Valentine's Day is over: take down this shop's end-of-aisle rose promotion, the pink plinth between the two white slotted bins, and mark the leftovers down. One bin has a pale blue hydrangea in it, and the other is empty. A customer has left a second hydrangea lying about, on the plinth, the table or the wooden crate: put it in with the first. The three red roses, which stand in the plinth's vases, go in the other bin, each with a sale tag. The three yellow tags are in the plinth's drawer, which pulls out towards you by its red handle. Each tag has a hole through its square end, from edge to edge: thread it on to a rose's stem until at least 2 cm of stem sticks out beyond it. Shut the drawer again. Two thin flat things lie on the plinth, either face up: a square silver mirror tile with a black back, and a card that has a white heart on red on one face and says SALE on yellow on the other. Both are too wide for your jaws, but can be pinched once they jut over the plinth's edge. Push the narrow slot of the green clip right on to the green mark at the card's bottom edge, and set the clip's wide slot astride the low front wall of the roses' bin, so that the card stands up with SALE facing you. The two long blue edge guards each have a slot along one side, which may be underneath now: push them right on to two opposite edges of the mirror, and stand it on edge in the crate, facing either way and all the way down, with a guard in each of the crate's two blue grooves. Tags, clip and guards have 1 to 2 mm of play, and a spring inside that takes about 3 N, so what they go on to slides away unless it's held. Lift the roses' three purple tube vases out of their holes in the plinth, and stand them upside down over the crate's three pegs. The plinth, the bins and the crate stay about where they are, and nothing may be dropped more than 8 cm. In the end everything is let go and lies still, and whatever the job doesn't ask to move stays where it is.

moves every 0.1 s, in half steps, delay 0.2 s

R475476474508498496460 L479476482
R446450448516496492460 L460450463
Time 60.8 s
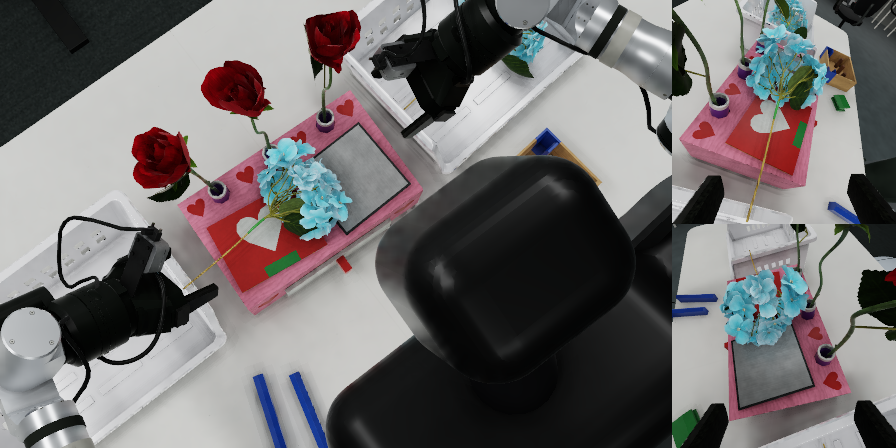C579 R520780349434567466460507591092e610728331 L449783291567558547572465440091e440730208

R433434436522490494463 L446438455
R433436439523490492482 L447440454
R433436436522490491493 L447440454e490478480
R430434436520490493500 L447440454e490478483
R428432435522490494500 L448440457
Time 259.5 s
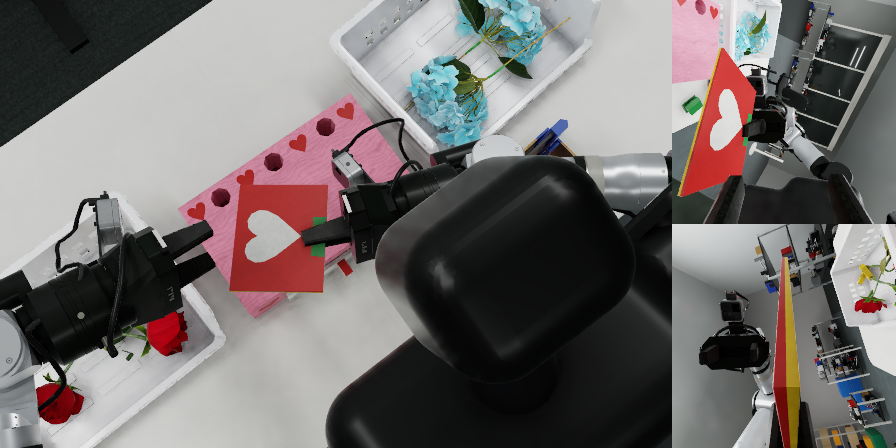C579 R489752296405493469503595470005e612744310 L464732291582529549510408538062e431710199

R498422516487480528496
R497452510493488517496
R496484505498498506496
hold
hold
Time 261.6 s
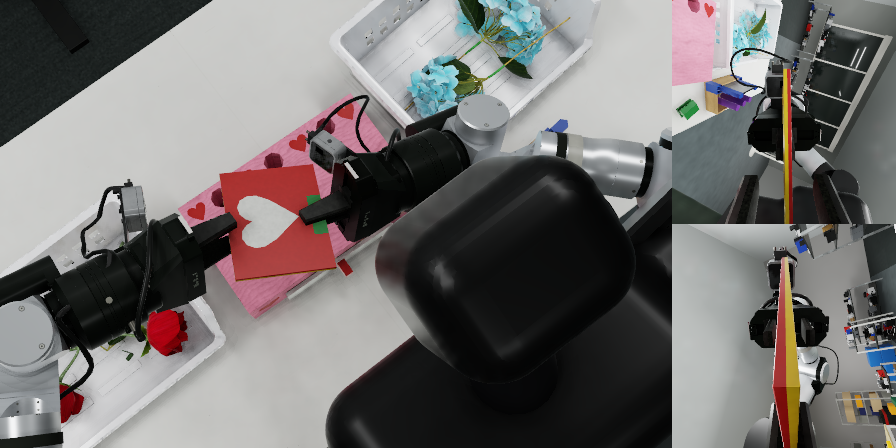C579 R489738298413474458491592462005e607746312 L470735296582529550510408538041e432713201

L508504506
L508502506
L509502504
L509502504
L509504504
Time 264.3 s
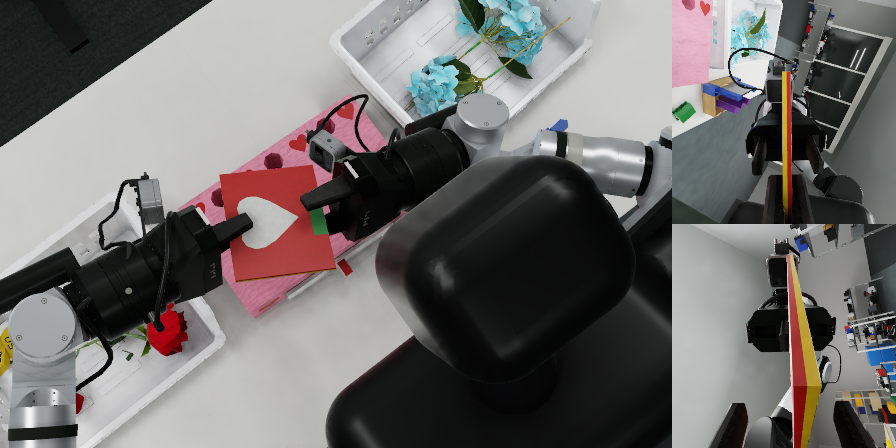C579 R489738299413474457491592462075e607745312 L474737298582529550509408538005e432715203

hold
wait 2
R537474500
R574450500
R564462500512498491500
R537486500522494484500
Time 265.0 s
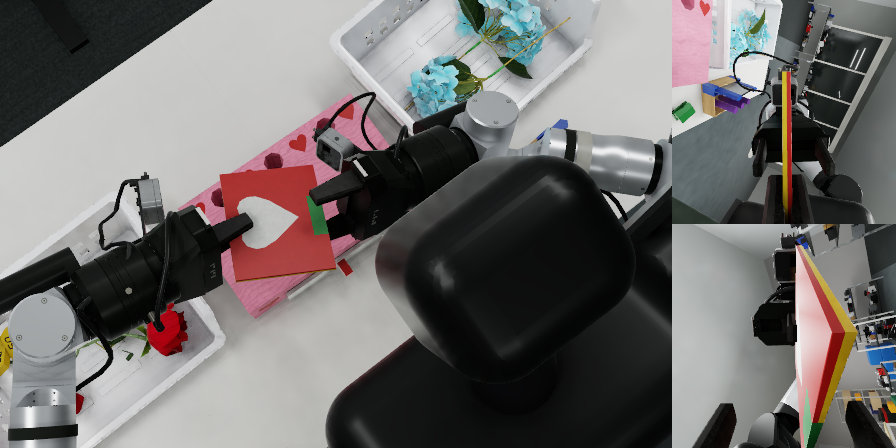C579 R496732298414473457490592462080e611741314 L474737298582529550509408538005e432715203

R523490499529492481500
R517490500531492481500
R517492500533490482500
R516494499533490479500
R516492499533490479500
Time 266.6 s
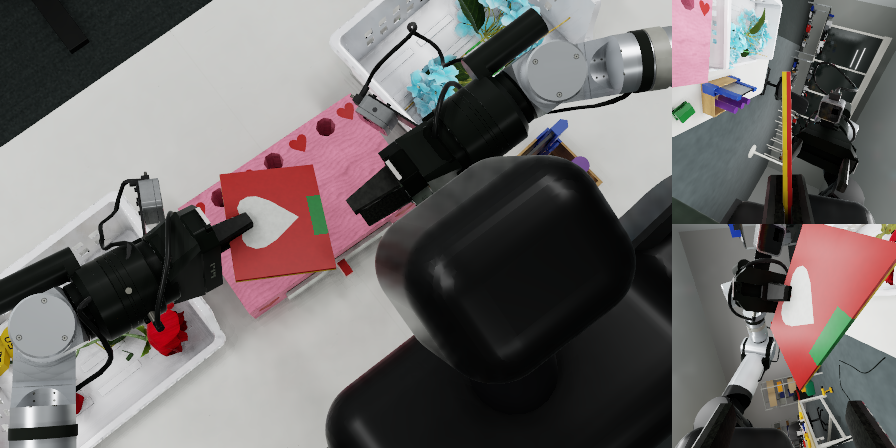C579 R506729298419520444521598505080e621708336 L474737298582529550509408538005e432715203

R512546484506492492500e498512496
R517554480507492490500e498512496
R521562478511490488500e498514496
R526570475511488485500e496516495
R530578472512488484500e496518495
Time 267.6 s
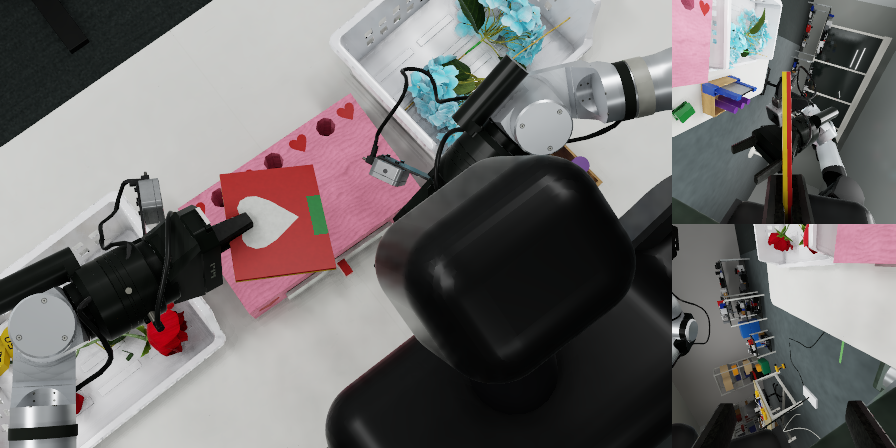C579 R520764287441551438541585532080e619716334 L474737298582529550509408538005e432715203

R553596482521484478500e492524491
R554596487524484478500e492524491
R554592490525486479500e492524491
R555588496527488480500e493522490
R553584502527488480500e491524488
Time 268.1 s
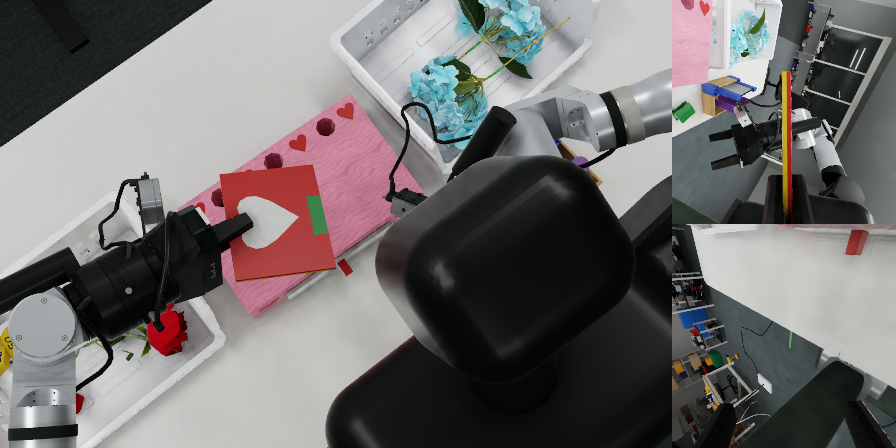C579 R534790284462575446551566555080e617721332 L474737298582529550509408538005e432715203

R551578505529488481500e490524490
R547572510529490484500e490522490
R542564514528490486500e491520488
R537556517528490488500e491520488
R530548517529492491500e493518490
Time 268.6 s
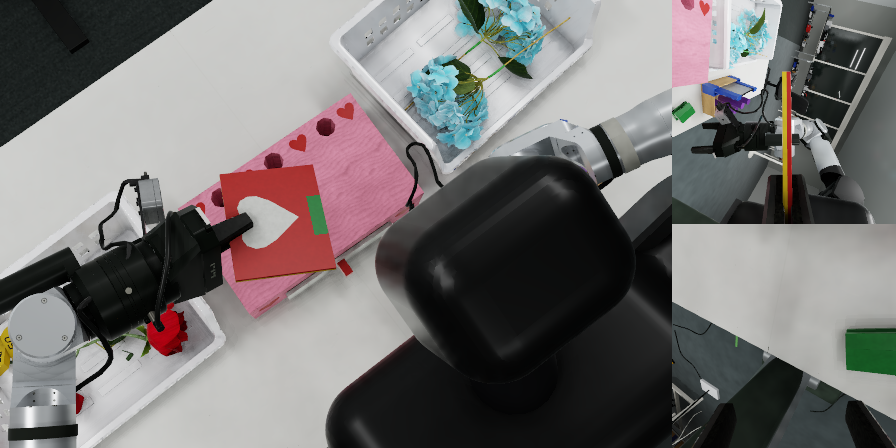C579 R547810287480592467553539575080e615726330 L474737298582529550509408538005e432715203

R526542519528492493500e493518490
R520534520525492496500e493516490
R516528519526494499500e493514492
R513524517523496499500e493514492
R507518515520496500500e493514492
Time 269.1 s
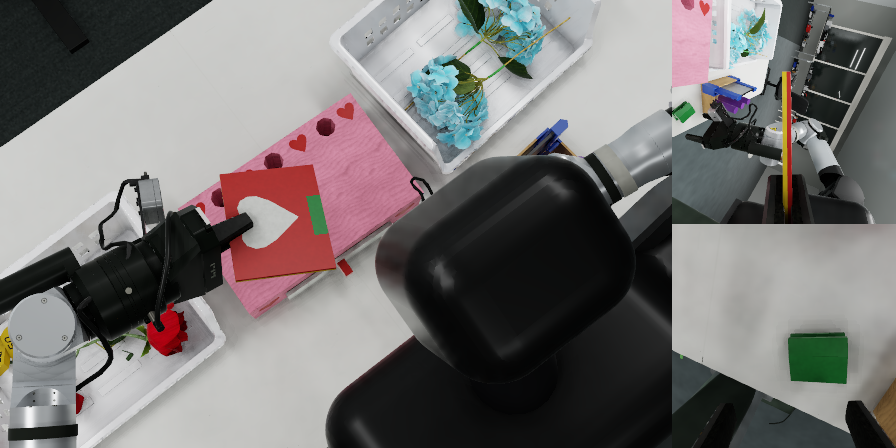C579 R554820293486599491549515586080e614730327 L474737298582529550509408538005e432715203

R502512514519496501500e493512492
R500508510514496501500e495510494
R498506509512498501500e496508495
R498504506508498503500e497504498
R500504503e498502499
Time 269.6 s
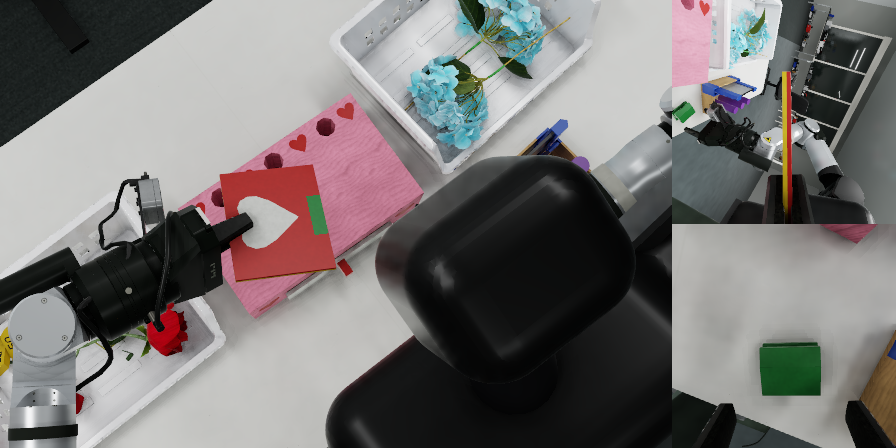C579 R555823297485599506547501588080e613733326 L474737298582529550509408538005e432715203

Re498502499
hold
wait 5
R500510497503502500500
R500520497
R499524492
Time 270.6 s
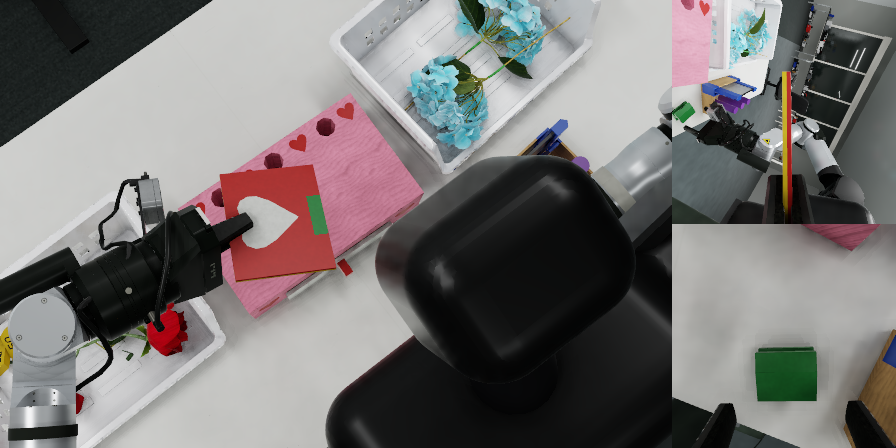C579 R554825298484598509546500589080e612734325 L474737298582529550509408538005e432715203

R498526493
R498526493
R499526494
R498524496
R500524497
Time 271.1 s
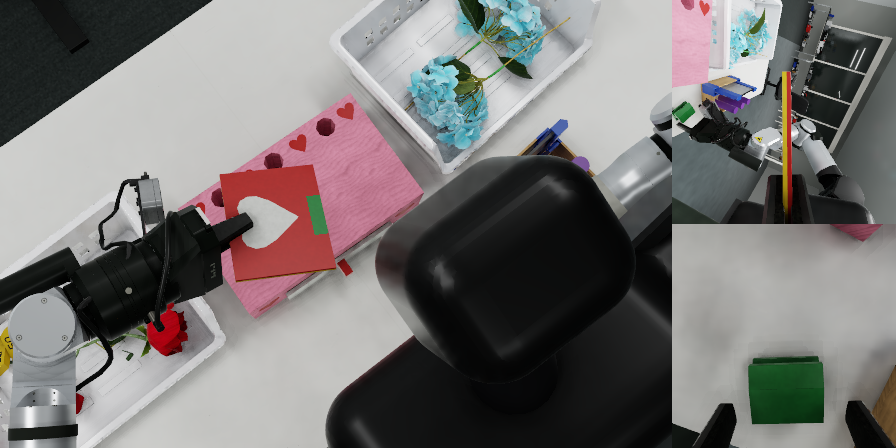C579 R554831298485598509547499588080e611736323 L474737298582529550509408538005e432715203

R500526497
R498526496
R498514496500500500460
R499504494500500500460
R501500496498500499460
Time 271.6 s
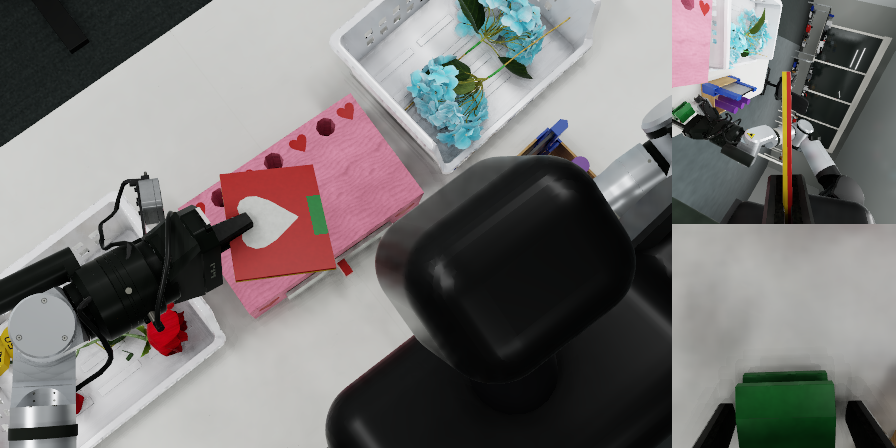C579 R554837298485598509547499588066e609738321 L474737298582529550509408538005e432715203

R501500496498500499460
R501500496498500499460
R502500497500500500460
R498458499
R496414499
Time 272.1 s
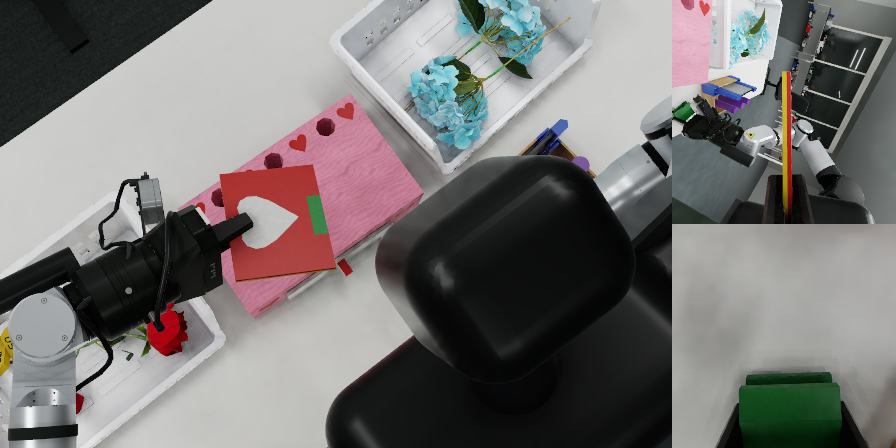C579 R554837298485598509547499588056e609737323 L474737298582529550509408538005e432715203

R471400516494490505490
R457406528488478509490
R445408541492476511490
R444410543492476511490
R440408541489476512490
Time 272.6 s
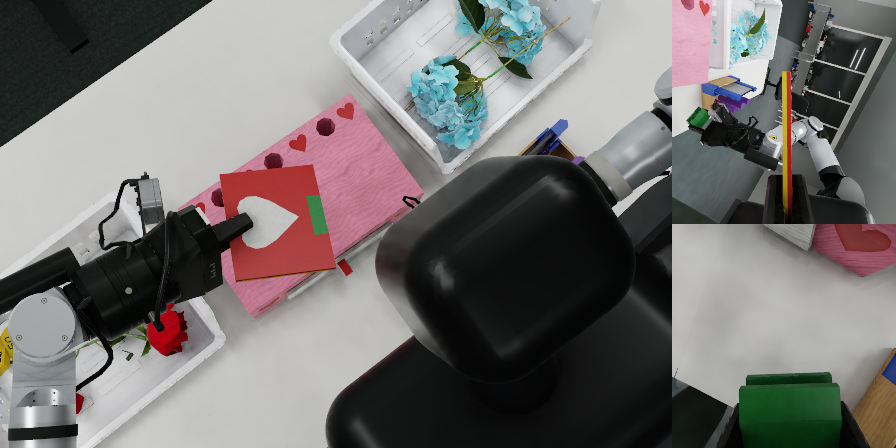C579 R548814299482598499536508593056e609727332 L474737298582529550509408538005e432715203

R440408541490476510490
R442404535492478511490
R446400530493480512490
R452400522495482511490
R454398516496484509490
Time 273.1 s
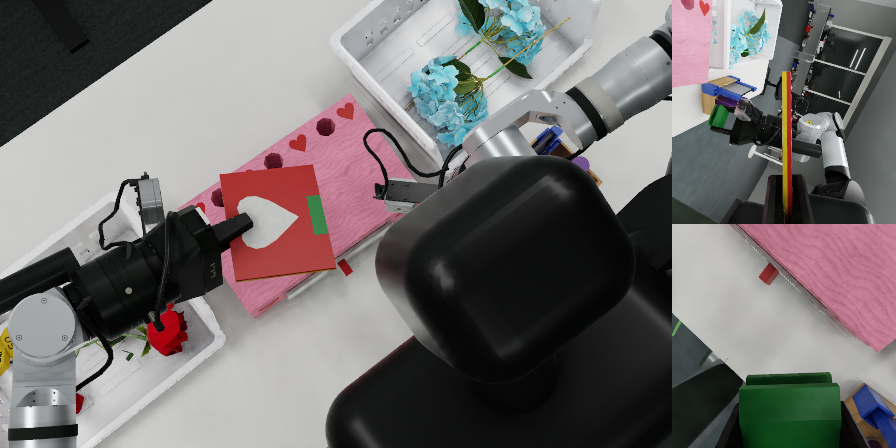C579 R535791305476595482514522597056e604711344 L474737298582529550509408538005e432715203

R456396510494482508490
R457396508494482508490
R455400507496484509490
R452402505496486509490
R441408496494486508490
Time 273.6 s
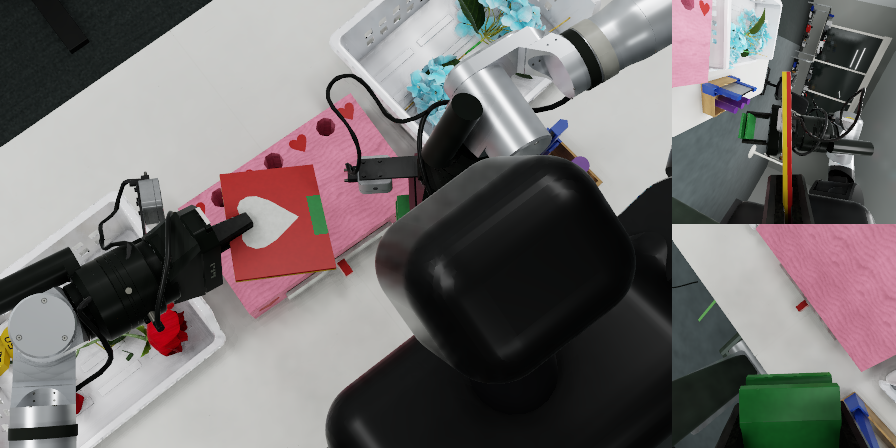C579 R525766305475592470497530595056e598698349 L474737298582529550509408538005e432715203

R428414487494484508490
R419422478494484508490
R416428473494484508490
R447456481497490508490
R482484491
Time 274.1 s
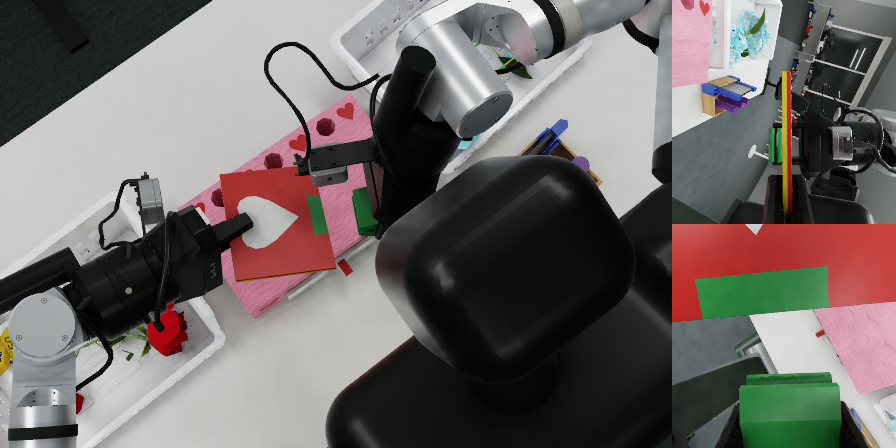C579 R509745302475589461483536592056e586694351 L474737298582529550509408538005e432715203

R498498499
hold
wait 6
R496500502
R494500505
R491502508
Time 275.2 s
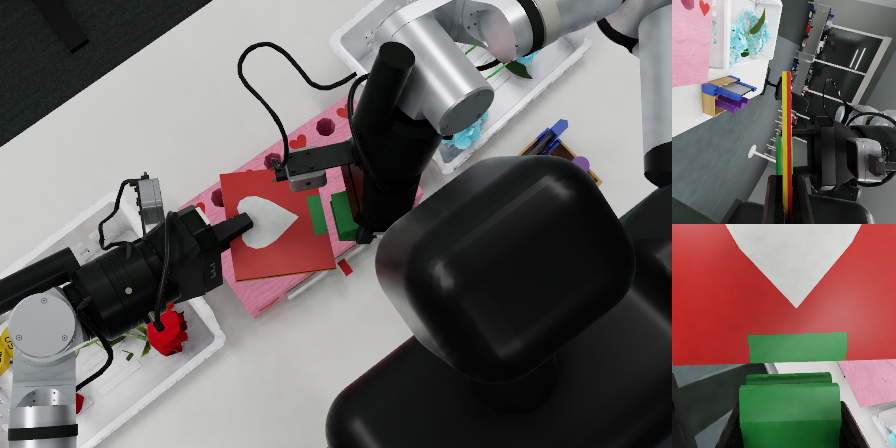C579 R506743301473588460481535592056e581694351 L474737298582529550509408538005e432715203

R492502507
R492500501
R491498498
R491500498
R493500500
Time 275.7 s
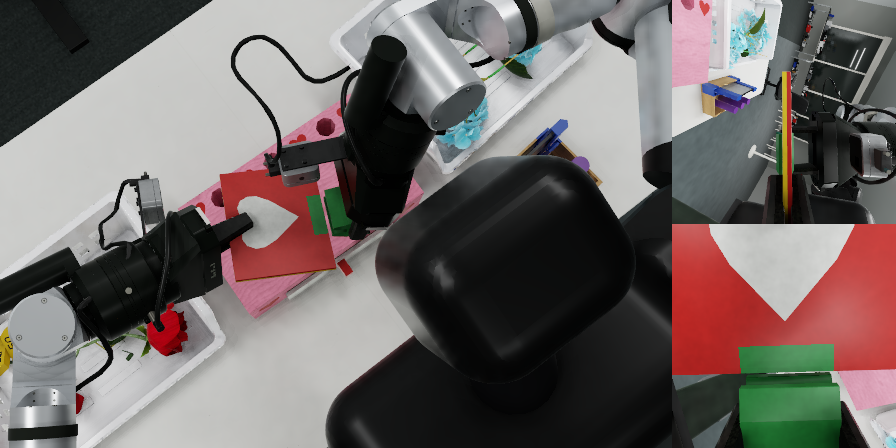C579 R504743302473588460481535592056e580694351 L474737298582529550509408538005e432715203

R491500498
R491500498
R491498498
R491498498
R491498498
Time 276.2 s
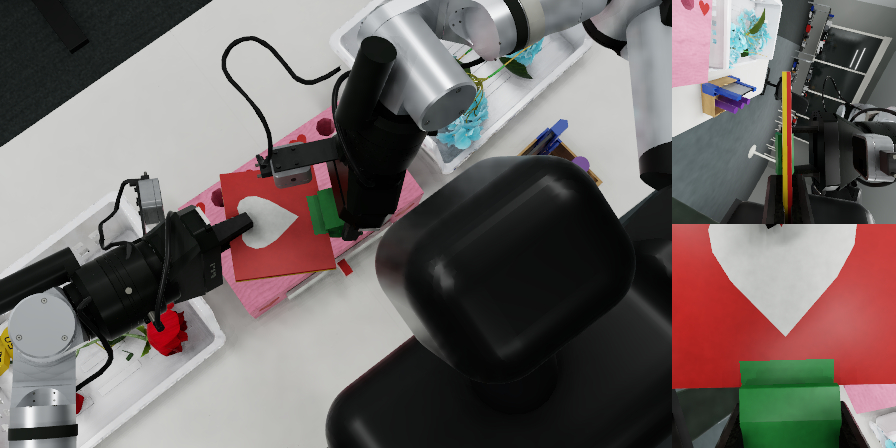C579 R502743302473588460481536592056e577694351 L474737298582529550509408538005e432715203

R491498498
R491498498
R488498499
R488498499
R490498500
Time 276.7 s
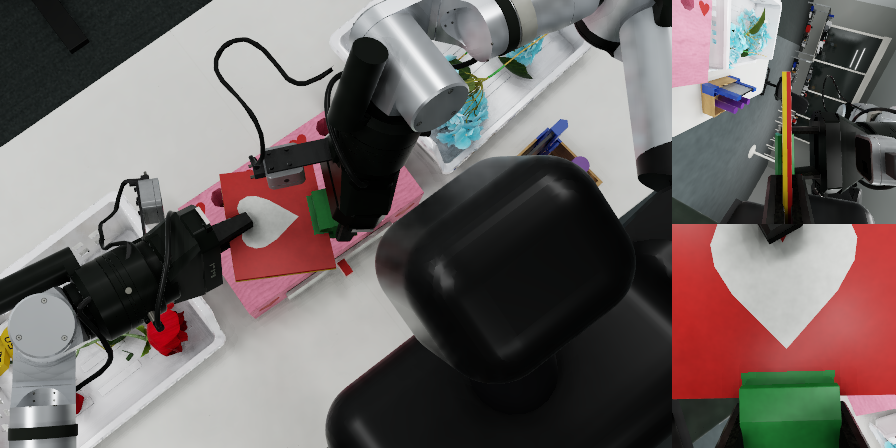C579 R500743302474588460481536592056e575694351 L474737298582529550509408538005e432715203

R491498498
R490498497
R491498498
R492496497
R494496498
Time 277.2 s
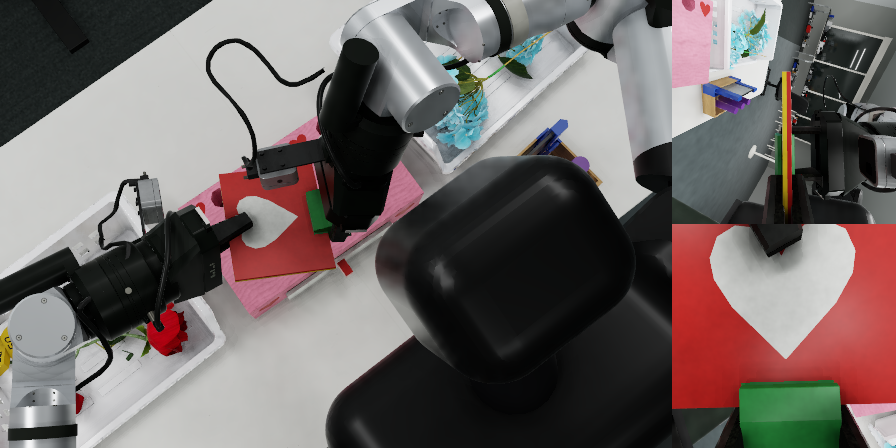C579 R499743302474588461481535592056e573694350 L474737298581529550510408538005e432715203

R494496498
R494496498
R494496498
R494496498
R494496498
R494496498
R494496498500502503523
R494496498500502503523
R496496499502500501519
hold
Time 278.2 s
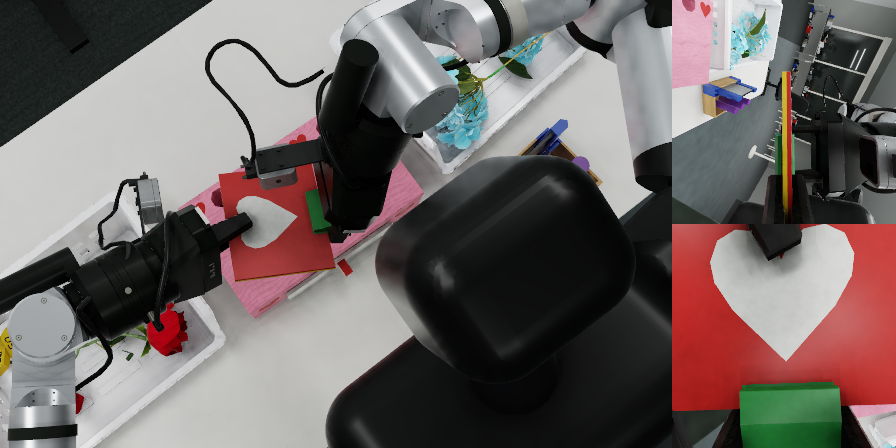C579 R498742301473588461481535592075e573694350 L474737298581529550510408538005e432715203

hold
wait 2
R521478513
R540452527
R548440535
R548440535
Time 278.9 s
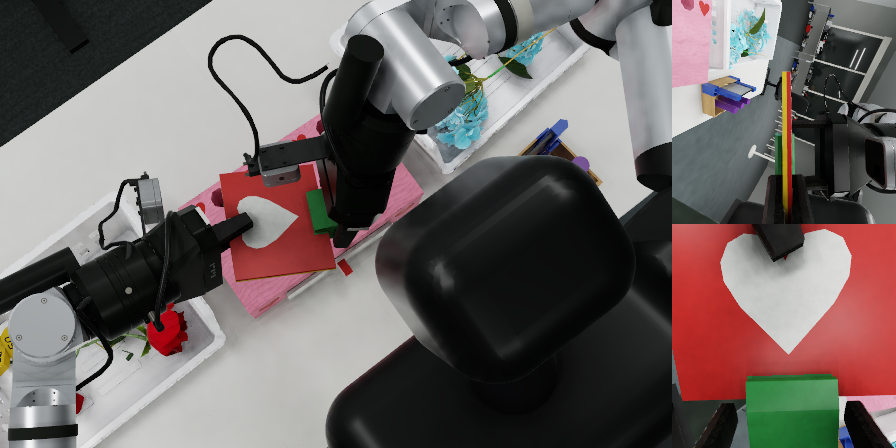C579 R502738303474588461481535592078e576692351 L474737298582529550509408538005e432715203

R528466523
R507490510
hold
hold
L500502500497500500496e500498500
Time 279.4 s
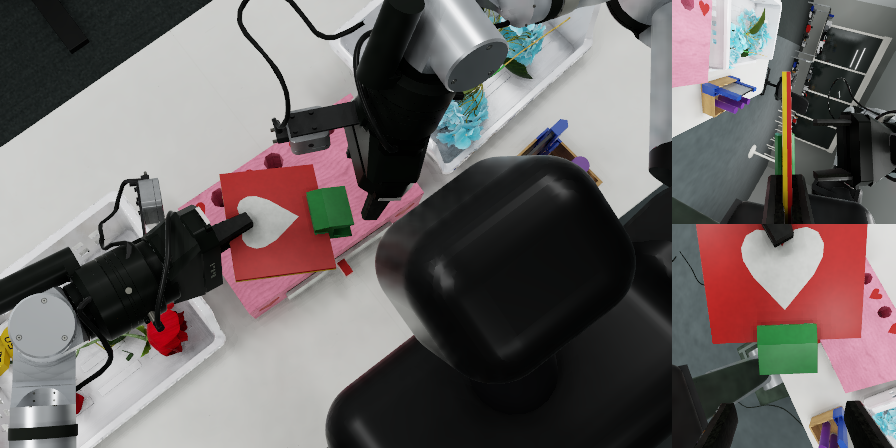C579 R507730308473588462482534592078e583687351 L474737298582529550509408538005e432715203

L501510496494500501496e499498502
L502520491489500505496e499496502
L503532485481502506496e497496500
L504540481475502507496e498494503
L504548478471500509496e496492502
L501554471467500511496e496492502
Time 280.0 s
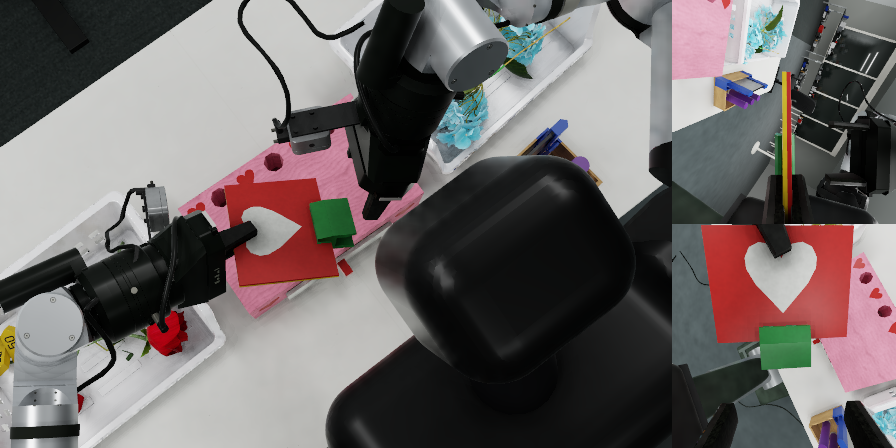C579 R508730308473588462482534592078e584687351 L475743296581537545512414550005e432715203

L498560466463498513496e496492502
L494564464459496515496e496490502
L491568459458494516496e495490504
L483570455456492520496e496488502
L477572451453490523496e495488504
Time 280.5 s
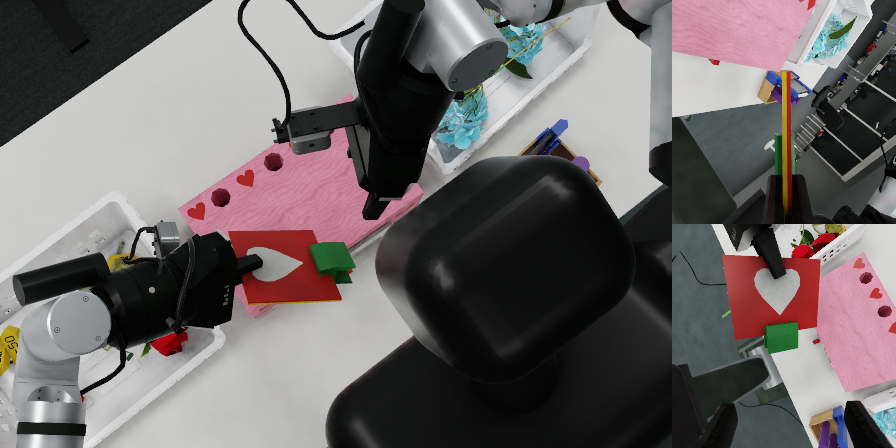C579 R508730308473588462482534592078e584687351 L474759286574560530518439577005e431713203

L469568448457488525496e494488501
L464566444457484528496e496486499
L457564444456480530496e496486499
L451558442459478532496e494486501
L444552444461476536496e496486499
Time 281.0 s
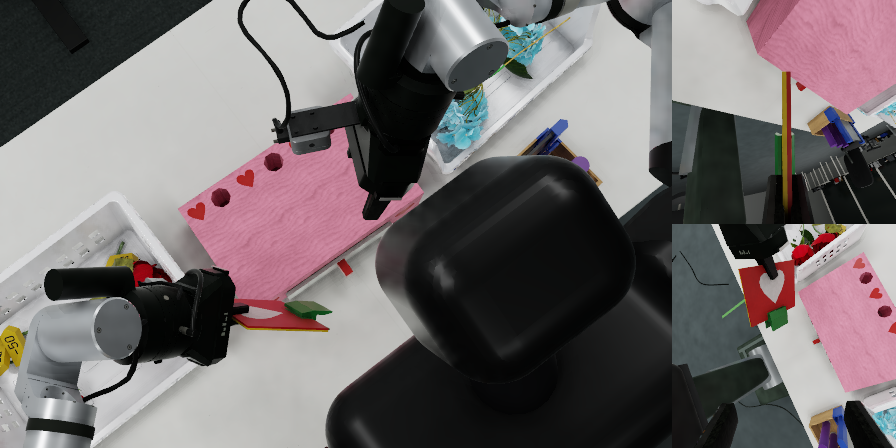C579 R508730308473588462482534592078e584687351 L466778272555583509514481597005e430710204

L440546443464476538496e494486501
L436540448470474538496e496486499
L434532452473474540496e496486499
L433526453478474541496e496486499
L432518458483474540496e497486498
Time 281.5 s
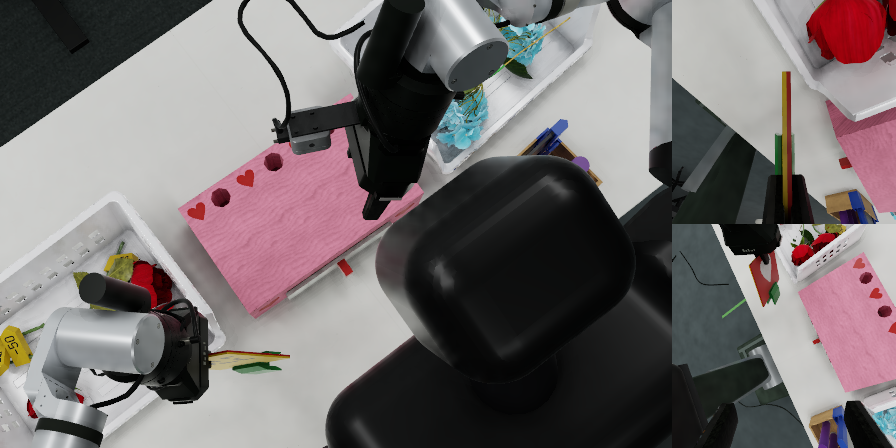C579 R508730308473588462482534592078e584687351 L450790258523597489490513599005e429707204

L432514460485472541496e497488498
L435508467489474539496e497488500
L440502471493478537496e497488500
L440498473494478535496e498488499
L447496478498480530496e498490499
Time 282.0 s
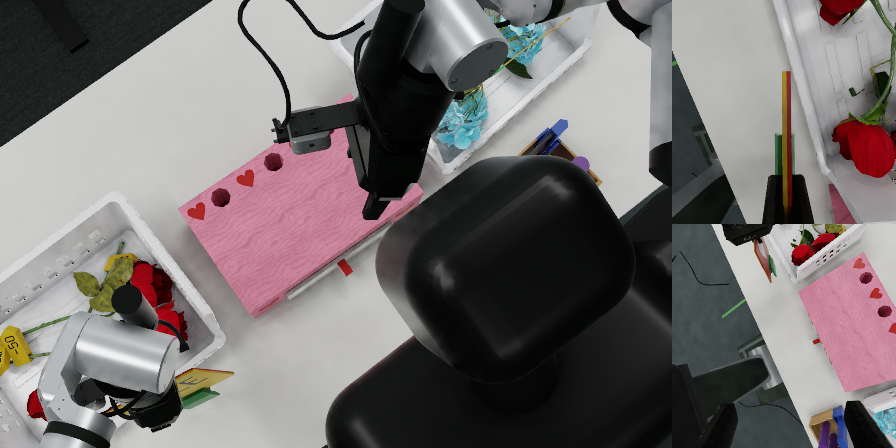C579 R508730308473588462482534592078e584687351 L434793248492598479460516590005e428704203

L450494483502482528496e500490497
L456492485501484526496e498492499
L464492488501488523496e498494499
L473494493501492518496e498494499
L479494495503494512496e498494499
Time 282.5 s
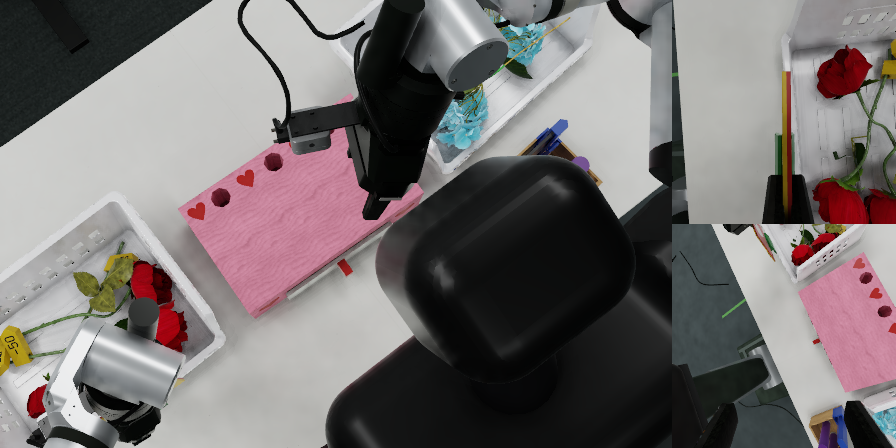C579 R508730308473588462482534592078e584687351 L423792244472593476443504582005e428702203

L485494497501496508496e498496499
L491496498e500498500
hold
L498500503
hold
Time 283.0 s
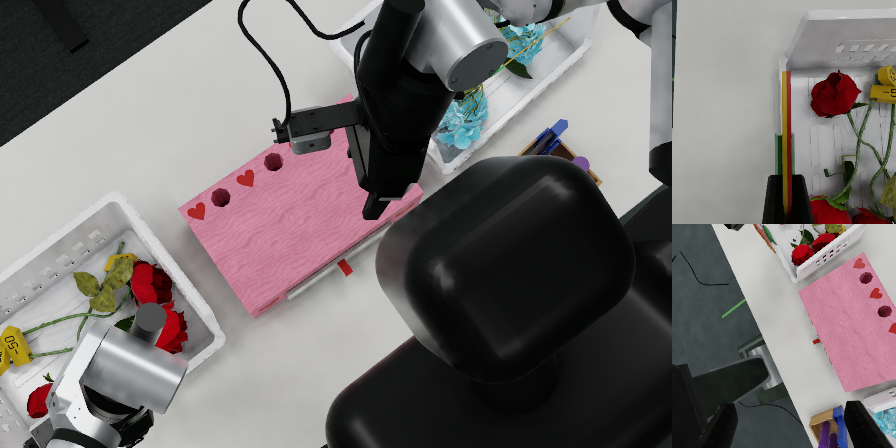C579 R508730308473588462482534592078e584687351 L420792243468591476441501581005e428702203

hold
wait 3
L500508500
L500516500501498498496
L502520497
L504520495500498500496
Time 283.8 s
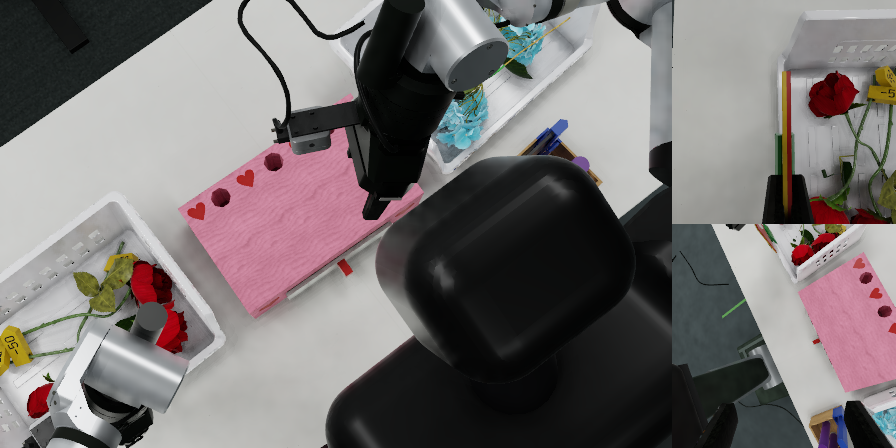C579 R508730308473588462482534592078e584687351 L420793243468592476440500580005e428703203

L502520497
L501520498
L501518498
L504518498
L503516500
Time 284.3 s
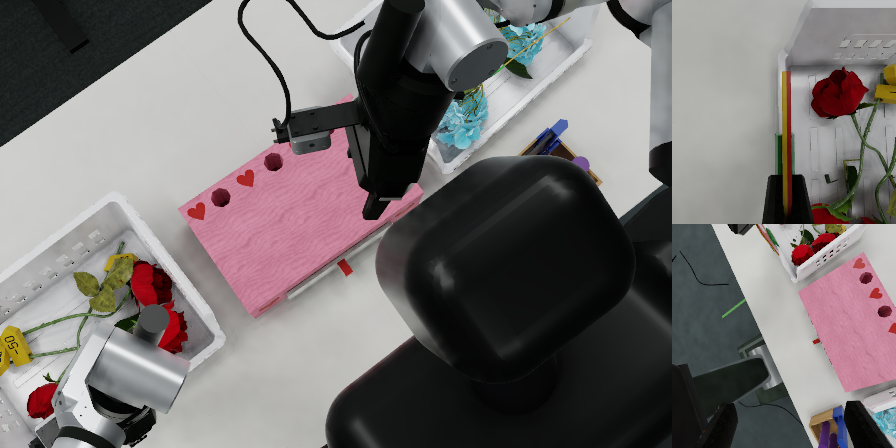C579 R508730308473588462482534592078e584687351 L420797243467591476440499580005e428705204

L501514498
L501512498
L501512498
L503512500
L501510498
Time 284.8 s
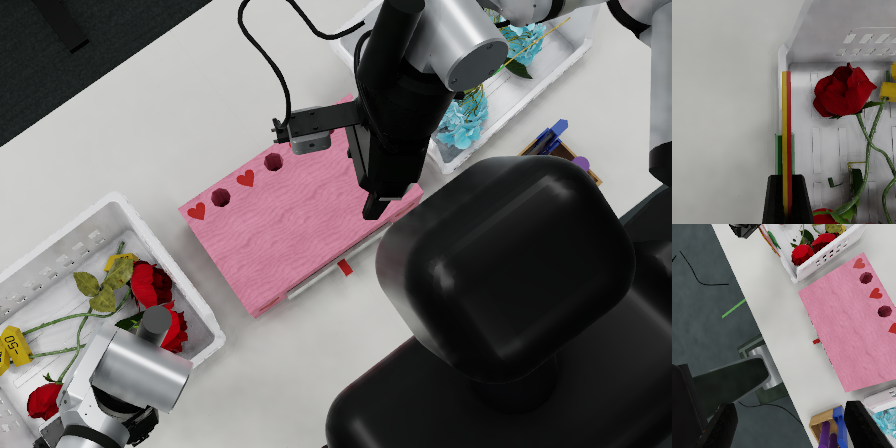C579 R508730308473588462482534592078e584687351 L420801243467591476439499580005e429707204

L501506498
L501506498
L503510500
L503510500
L501508498
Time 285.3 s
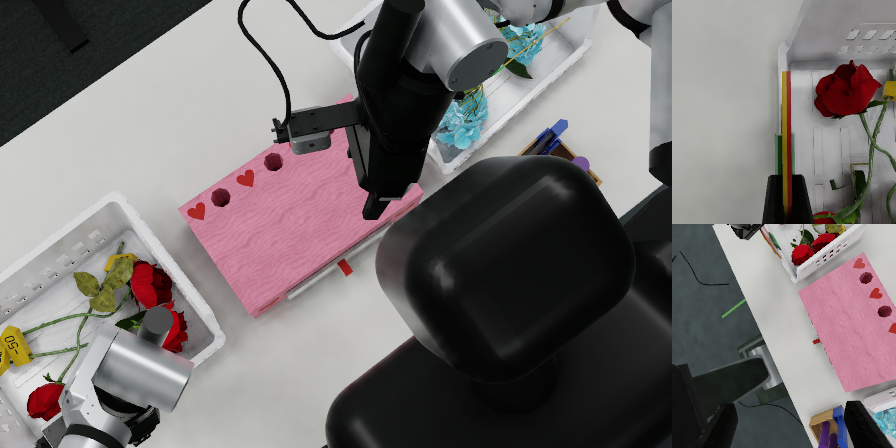C579 R508730308473588462481534592078e584687351 L420802243467591476440500580005e429709205

L500508500
L500508500
L500500500
hold
hold
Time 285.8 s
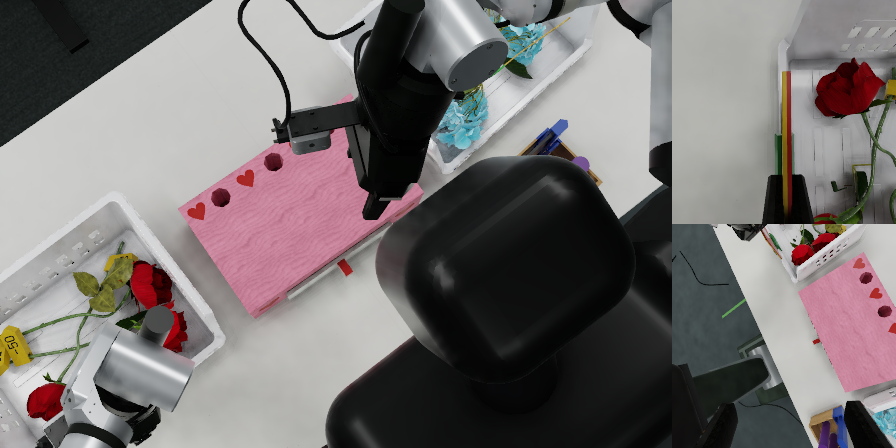C579 R508730308473588462481534592078e584687351 L420803243467591476440500580005e429709205

hold
L500500500500500500540
L500500500500500500540
L500500500500500500529
L500500500500500500509
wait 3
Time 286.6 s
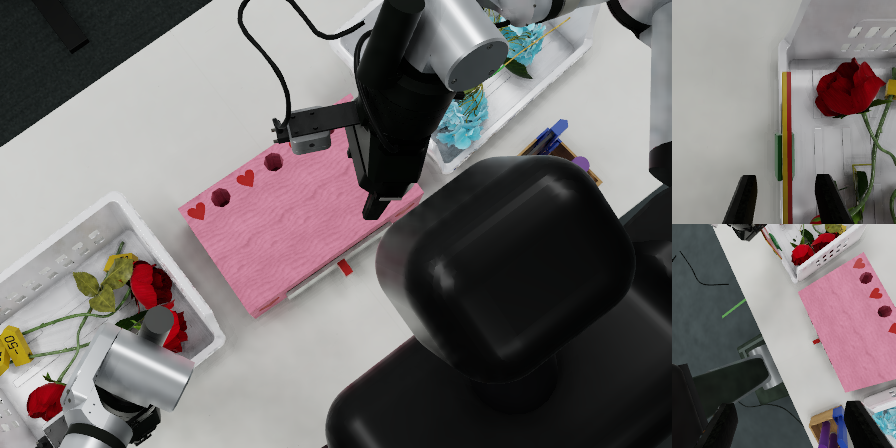C579 R508730308473588462481534592078e584687351 L420803243468591476440500580043e429707204

L500454500
L500408500
L494386505
L495386504
L495432504
L492478504
hold
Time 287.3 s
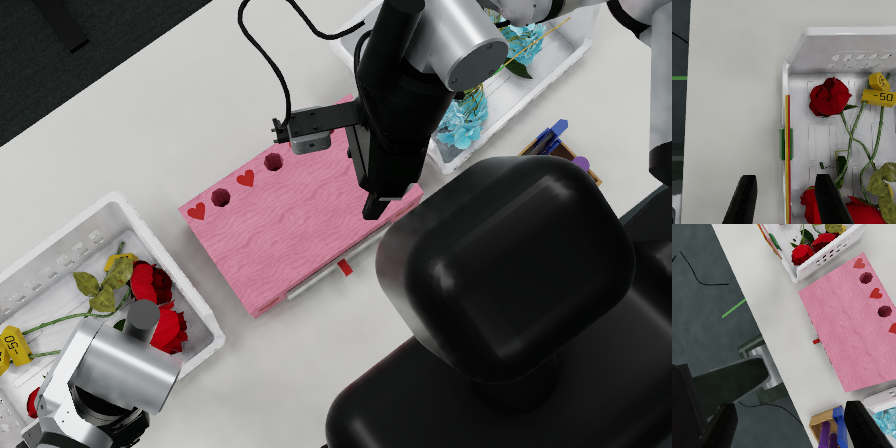C579 R508730308473588462481534592078e584687351 L420780243468591476440499580043e427696201

hold
hold
hold
hold
hold
